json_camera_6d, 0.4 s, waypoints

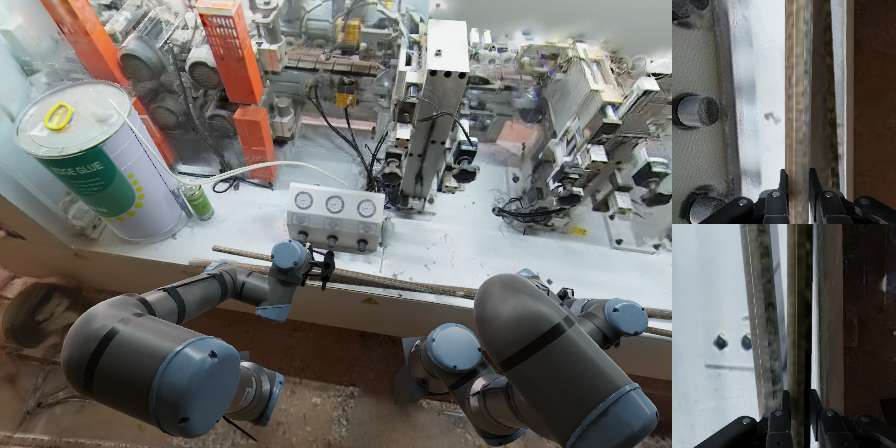R 627 254 1040, 9 20 98, -19 97 -18, 19. L -86 132 1127, 8 20 98, -19 96 -18, 19. Camera 1687, -1 -53 -85
{"right": {"position": [0.627, 0.254, 1.040], "rotation": [0.979, 0.165, -0.120, -0.185, 0.966, -0.182], "gripper": 0.019}, "left": {"position": [-0.086, 0.132, 1.127], "rotation": [0.979, 0.169, -0.118, -0.188, 0.965, -0.183], "gripper": 0.019}}

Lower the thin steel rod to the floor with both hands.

{"right": {"position": [0.775, 0.315, 1.021], "rotation": [0.986, 0.137, -0.095, -0.146, 0.984, -0.103], "gripper": 0.000}, "left": {"position": [0.056, 0.215, 1.092], "rotation": [0.986, 0.138, -0.091, -0.147, 0.984, -0.101], "gripper": 0.000}}
